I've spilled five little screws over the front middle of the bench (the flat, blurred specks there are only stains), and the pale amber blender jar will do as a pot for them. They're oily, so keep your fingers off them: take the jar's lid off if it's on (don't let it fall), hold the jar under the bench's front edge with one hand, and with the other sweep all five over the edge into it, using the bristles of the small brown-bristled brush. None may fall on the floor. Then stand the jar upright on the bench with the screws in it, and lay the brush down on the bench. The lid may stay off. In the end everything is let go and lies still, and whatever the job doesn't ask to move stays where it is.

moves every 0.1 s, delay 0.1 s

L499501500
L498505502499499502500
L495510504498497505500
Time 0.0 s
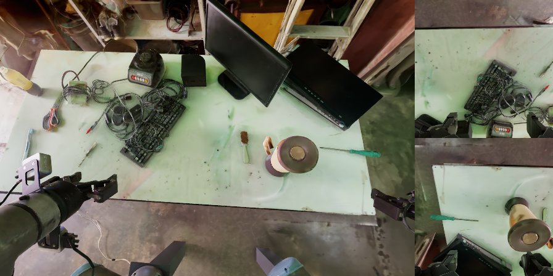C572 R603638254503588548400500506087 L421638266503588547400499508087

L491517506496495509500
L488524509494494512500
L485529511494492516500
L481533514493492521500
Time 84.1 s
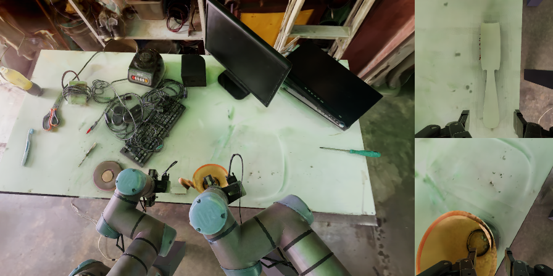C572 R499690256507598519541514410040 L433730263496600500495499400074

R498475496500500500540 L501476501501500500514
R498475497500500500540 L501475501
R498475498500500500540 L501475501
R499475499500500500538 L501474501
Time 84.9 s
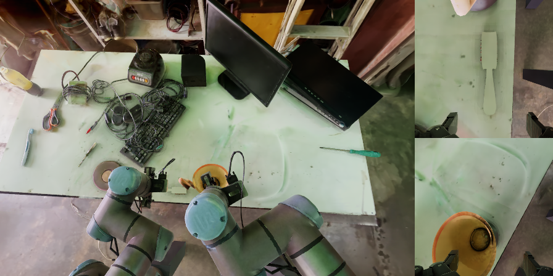C572 R498680256507598518541514410088 L433720263496600500495500400087

R499496499 L501495501
R500497500 L501497501
L501498501
L501498501
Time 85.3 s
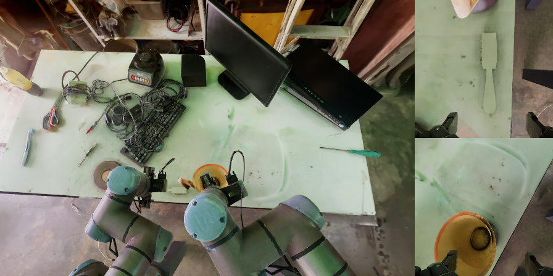C572 R498679255507598518541514410088 L433719263496600500495500400087

hold
hold
hold
hold
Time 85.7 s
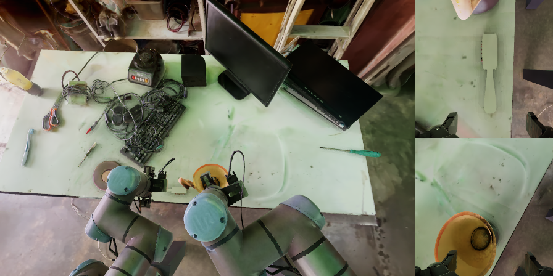C572 R498679255507598518541514410088 L433718263496600501495500400087

hold
hold
hold
hold
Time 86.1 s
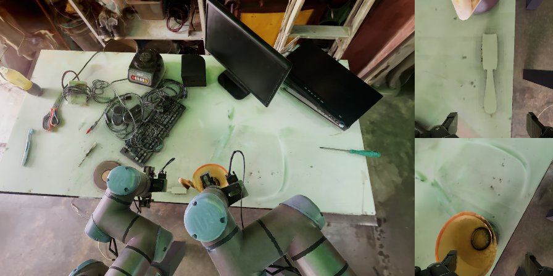C572 R498679256507598519541514410088 L433718263496600501495500400087

hold
hold
hold
hold
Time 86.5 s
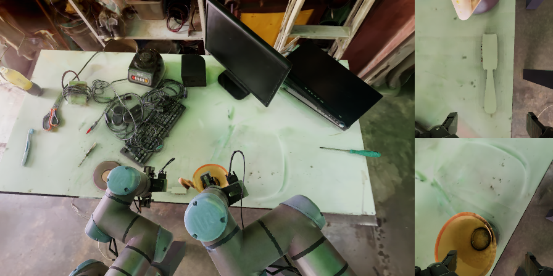C572 R498679256507598519541514410088 L433718263496600501495500400087

hold
hold
hold
hold
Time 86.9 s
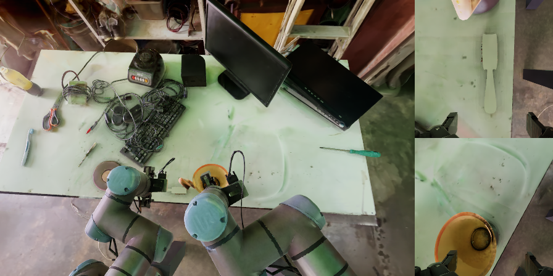C572 R498679256507598519541514410088 L433718263496600501495500400087

done
